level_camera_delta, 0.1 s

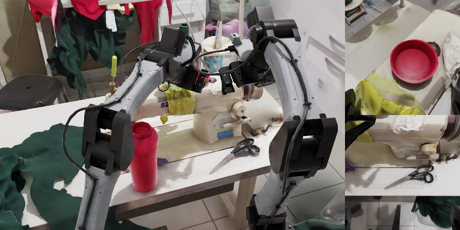R 183 574 833, -17 87 47, 94 0 33, 98. L 49 632 962, 38 63 68, 87 1 -49, 98. Camera 888, 0 63 78, 100 0 0

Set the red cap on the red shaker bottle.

L509492503503503498500
